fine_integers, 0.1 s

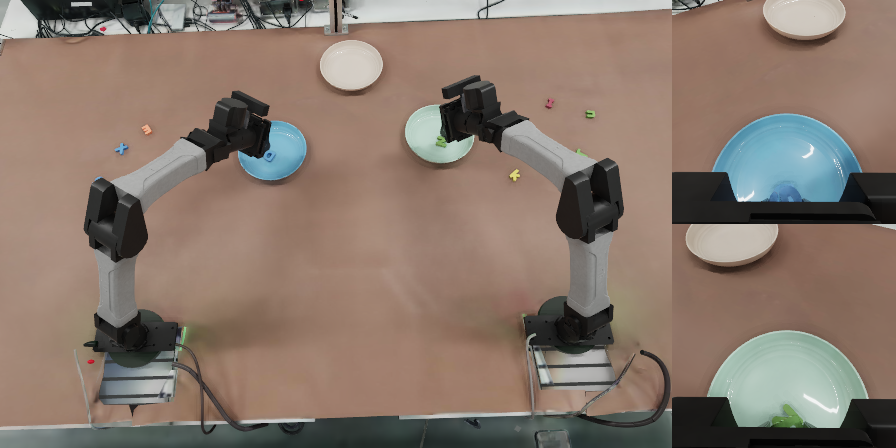R 531 -285 75, 65 29 -70, 41 -91 0, 30. L 495 226 87, 62 -38 -68, -52 -85 0, 29. Camera -106 6 1023, 36 2 -93, -1 -100 -3
53128,-28540,7476,-26939,-5797,-11349,2993,49490,22620,8650,25957,-7265,11293,2920

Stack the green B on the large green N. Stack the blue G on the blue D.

54024,-28531,5794,-26810,-5759,-11548,2743,50394,22417,5917,26035,-7296,11191,2674
